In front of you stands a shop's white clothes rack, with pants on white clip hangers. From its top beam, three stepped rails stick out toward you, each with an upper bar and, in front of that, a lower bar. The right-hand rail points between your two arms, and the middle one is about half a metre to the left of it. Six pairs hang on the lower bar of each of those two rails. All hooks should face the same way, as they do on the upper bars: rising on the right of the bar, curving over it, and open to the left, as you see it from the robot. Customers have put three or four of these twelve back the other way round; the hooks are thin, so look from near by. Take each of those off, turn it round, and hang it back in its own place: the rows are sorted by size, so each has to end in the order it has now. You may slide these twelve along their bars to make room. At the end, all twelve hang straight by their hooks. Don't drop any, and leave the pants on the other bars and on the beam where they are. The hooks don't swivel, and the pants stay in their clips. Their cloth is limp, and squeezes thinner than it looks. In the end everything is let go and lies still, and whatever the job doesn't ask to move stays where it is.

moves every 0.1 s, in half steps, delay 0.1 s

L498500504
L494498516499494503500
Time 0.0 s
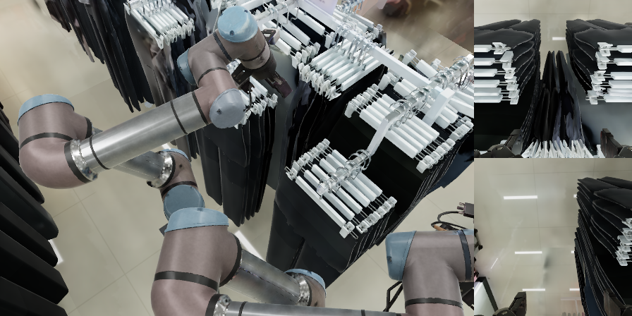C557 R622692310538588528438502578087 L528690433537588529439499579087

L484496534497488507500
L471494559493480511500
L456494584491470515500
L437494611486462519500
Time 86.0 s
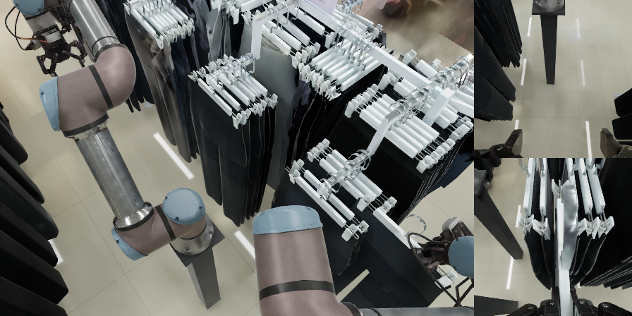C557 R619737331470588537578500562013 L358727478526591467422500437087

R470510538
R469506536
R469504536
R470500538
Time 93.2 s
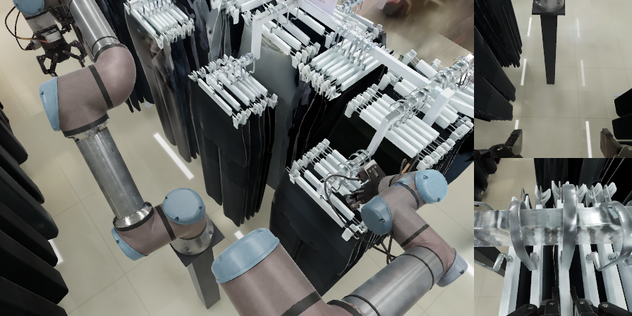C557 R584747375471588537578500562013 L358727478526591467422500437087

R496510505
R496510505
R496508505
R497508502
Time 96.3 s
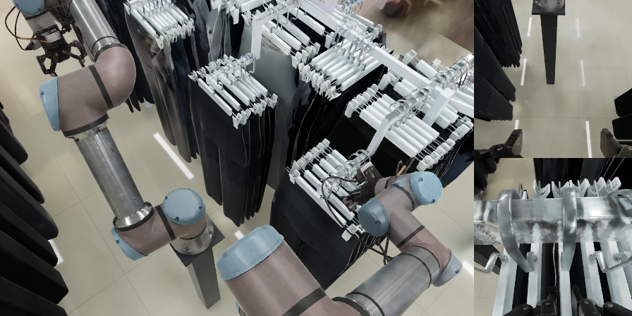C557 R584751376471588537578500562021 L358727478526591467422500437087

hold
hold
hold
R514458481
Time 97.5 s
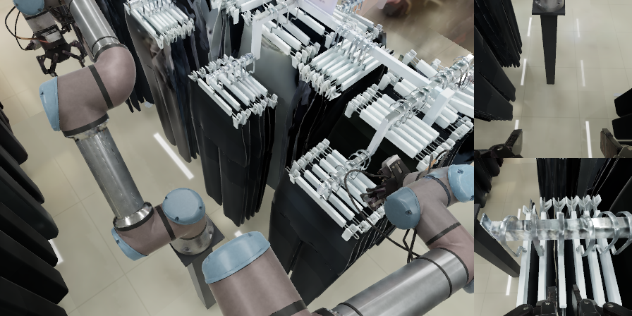C557 R592727366470588536578501562021 L358727478526591467422500437087

R541370446
R533392455
R525414465
R517440475
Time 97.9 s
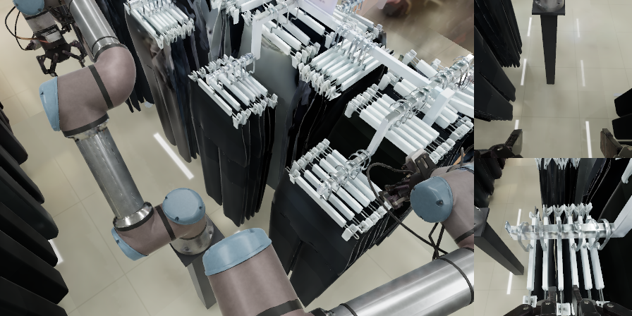C557 R597711359470588537578501562021 L358727478526591467422500437087

R511460484
R506476491
R504488495
R501492497
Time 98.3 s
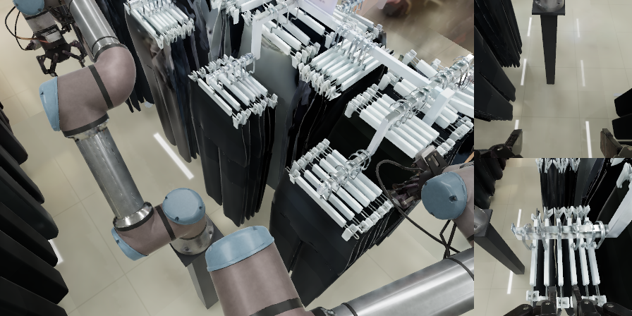C557 R599705357470588537578500562021 L358727478526591467422500437087

R501496497
hold
hold
hold
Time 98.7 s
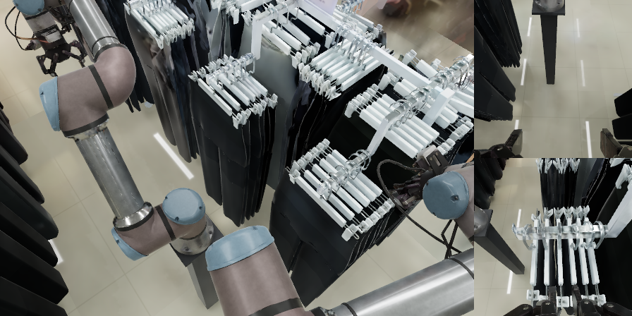C557 R599705356471588537578500562021 L358727478526591467422500437087

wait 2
L522494519
L582482566
L674464629502500503500
L663466619
L751450661
L702456621
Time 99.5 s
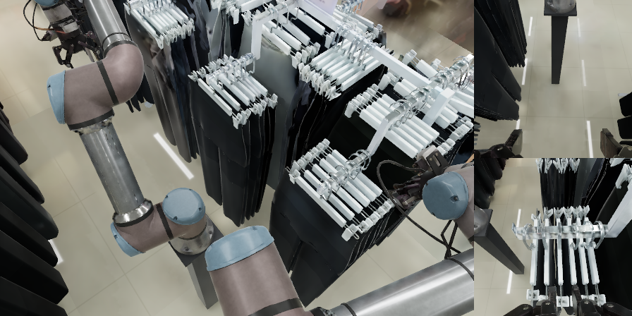C557 R599705356471588537578500562021 L372725489526591467422499437087

L792440644
L733450606
L821434614
L753448582
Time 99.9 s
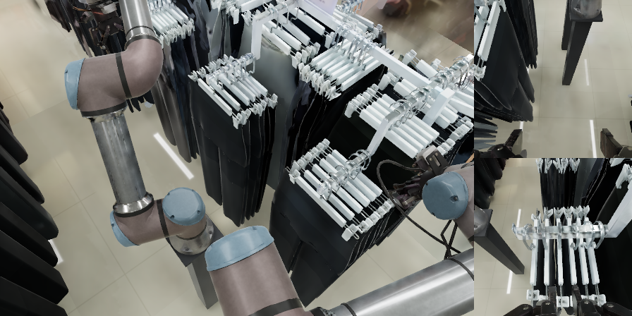C557 R599705356471588537578500562021 L401719506525591468422499437087

L690460557
L751448552
L693458536
L766444531501500497500
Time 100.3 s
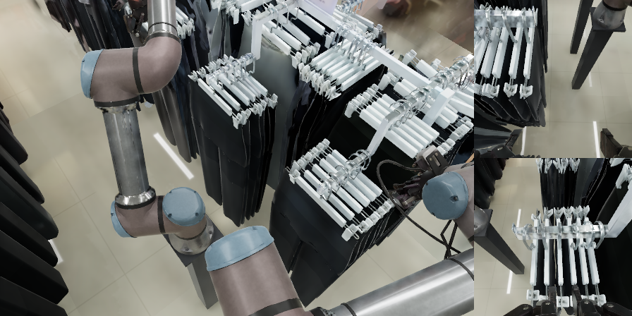C557 R599705356471588537578500562021 L430713514525591468422499437087

L706456519
L730452508498500497500
L695458502
L646468500
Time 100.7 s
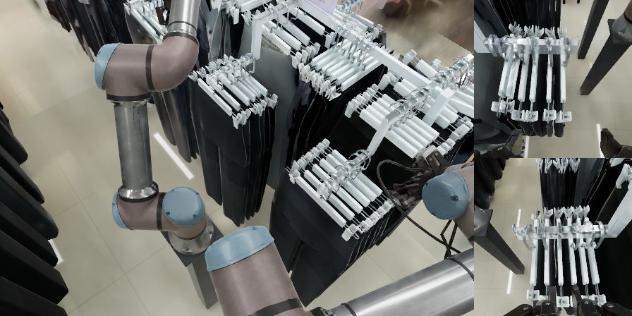C557 R599705356471588537578500562021 L457708518526591468422500437087

L595476497
L553486497
L527490497
L513494499
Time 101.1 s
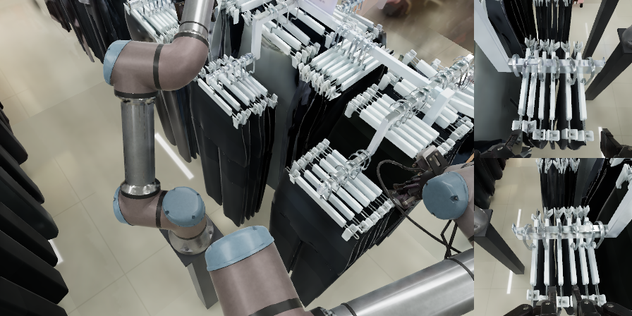C557 R599705356471588537578500562021 L471705517526591467422500437087

L506494498
L503496498
hold
hold
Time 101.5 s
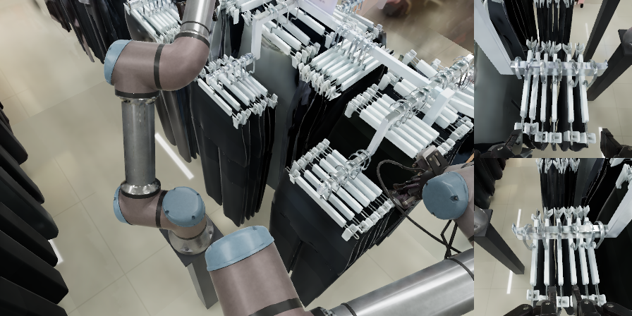C557 R599705356471588537578500562021 L472705517526591467422500437087

hold
hold
hold
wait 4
L496508493500500500460
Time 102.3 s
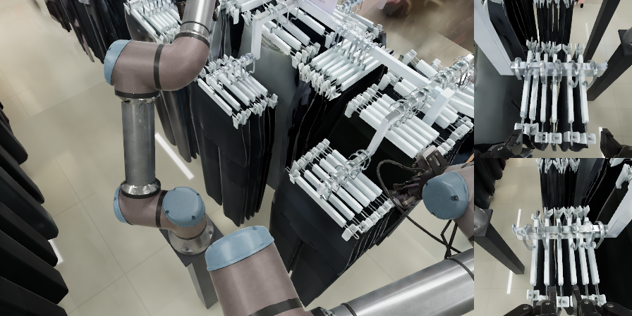C557 R599705356471588537578500562021 L473704517526591467422500437087

L493518485500502500460
L492524477500502500460
L491530470
L490532469500502500460
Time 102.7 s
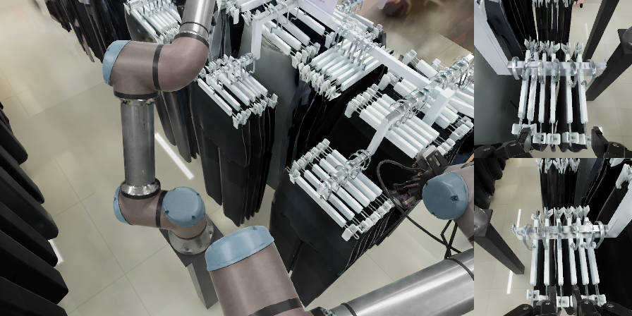C557 R599705356471588537578500562021 L472706516526591467422500438063

L489534467500502500475
L489534467500502500482
L490534466500502500482
L491534468
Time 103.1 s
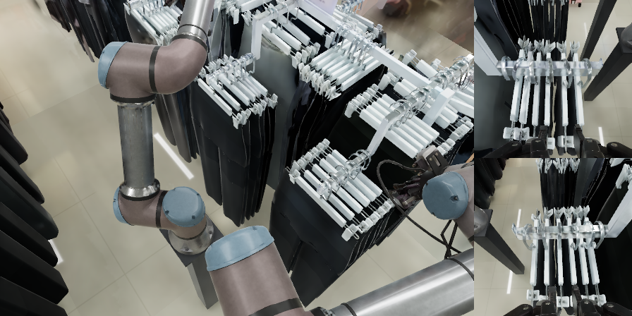C557 R599705356471588537578500562021 L471710512526591467421500438031

L491536468
L494536468
L494538468
L494538468
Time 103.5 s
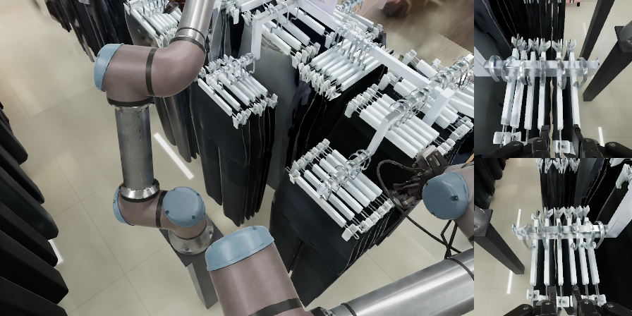C557 R599705356471588537578500562021 L470715508526591466421500439029

L494538468
L494538468
L492538469
L495540470
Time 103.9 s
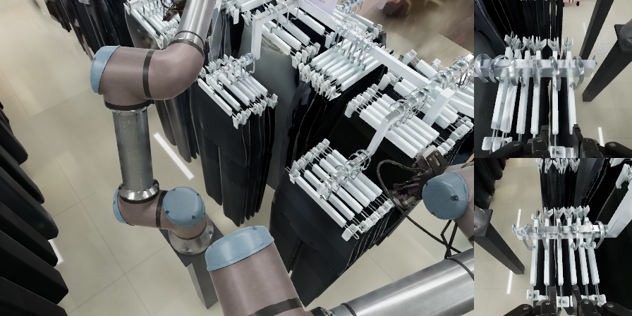C557 R599705356471588537578500562021 L469719504526591466421500439029

L496540472
L496540472
L499540472
L499540472
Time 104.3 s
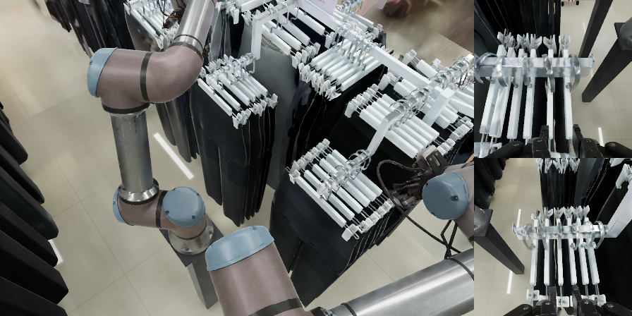C557 R599705356471588537578500562021 L468724501526591466421500439029

L500540474
L501538476
L501536476
L501532478
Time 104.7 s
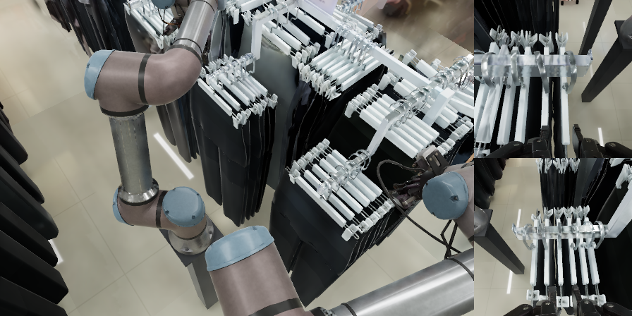C557 R599705356471588537578500562021 L468729498526591466421500439029

L503530482
L504526483
L505524485
L504522488
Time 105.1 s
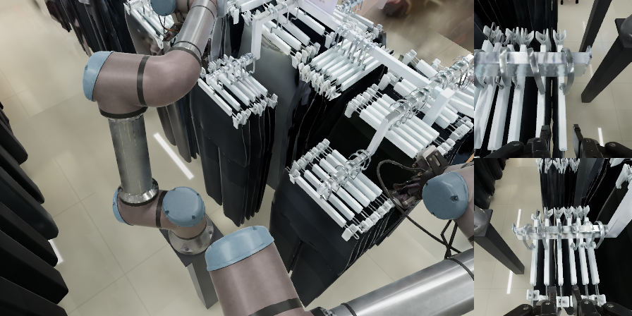C557 R599705356471588537578500562021 L468733495526591466421500439029

L504520488
L504518491
L504516491
L505514492
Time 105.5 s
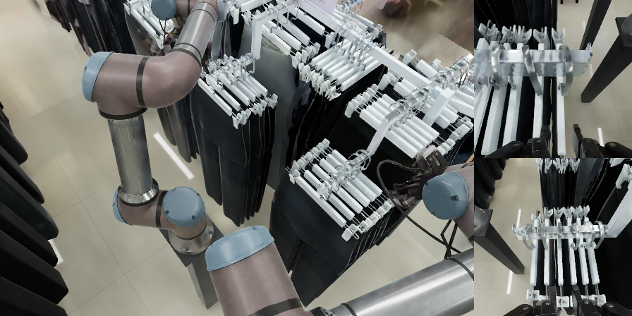C557 R599705356471588537578500562021 L468735494526591466421500439029

L505512492
L505510492
L504510495
L504508495
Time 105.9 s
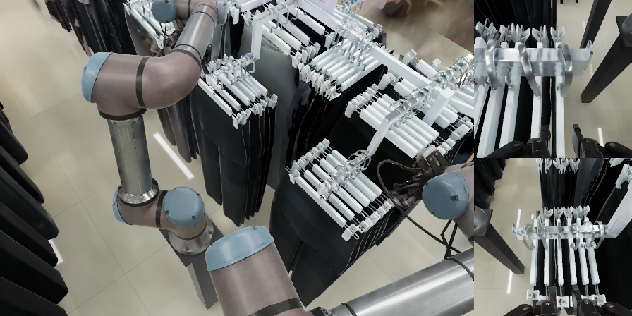C557 R599705356471588537578500562021 L468737493526591466421500439029

L504508495
L504508495
L504508495
L504506495
